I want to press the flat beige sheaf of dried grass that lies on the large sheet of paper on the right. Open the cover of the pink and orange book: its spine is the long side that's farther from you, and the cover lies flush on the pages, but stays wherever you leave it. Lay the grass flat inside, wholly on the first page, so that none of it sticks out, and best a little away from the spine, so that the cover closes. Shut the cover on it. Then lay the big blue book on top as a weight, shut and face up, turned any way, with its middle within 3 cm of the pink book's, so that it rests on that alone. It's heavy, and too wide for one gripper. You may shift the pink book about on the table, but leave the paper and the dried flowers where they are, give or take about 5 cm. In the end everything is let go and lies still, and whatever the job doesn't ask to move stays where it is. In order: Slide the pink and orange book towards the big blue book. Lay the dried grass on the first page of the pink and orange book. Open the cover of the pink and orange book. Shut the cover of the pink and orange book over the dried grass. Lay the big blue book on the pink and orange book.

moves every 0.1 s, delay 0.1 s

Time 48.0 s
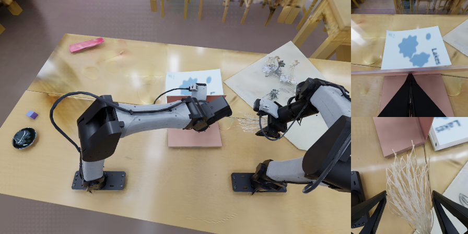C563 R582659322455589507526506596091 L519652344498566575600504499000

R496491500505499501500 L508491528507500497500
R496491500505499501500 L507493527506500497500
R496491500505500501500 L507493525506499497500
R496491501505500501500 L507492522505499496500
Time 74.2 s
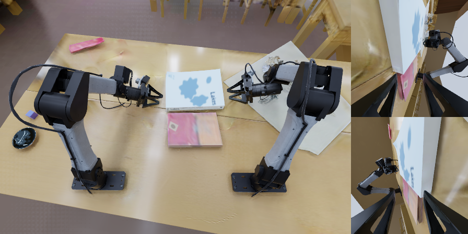C563 R561665365408537511537593496057 L482667359592538499538408503054

R498509499 L503508500
R497519499 L507515501
R496527499 L509523501
R495533498 L512529501
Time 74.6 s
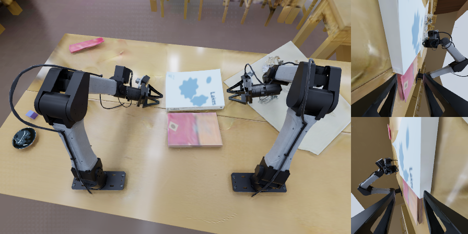C563 R561667365407536511536593495057 L482667359593538500538407502054

R494529498 L513528500
R492524499 L514524502
R488514499503499501500 L514515503501500500500
R484508498502499501500 L515510503
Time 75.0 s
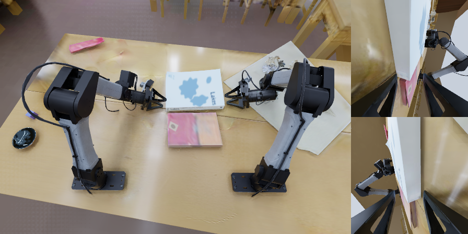C563 R561675364407536511535593493057 L486673358593537498537407503054

R481504497502498502500 L515507502501500500500
R481501496501498502500 L515506501501500500500
R480499495500498502500 L516504499502502499500
R479496493499497503500 L518501498503504497500
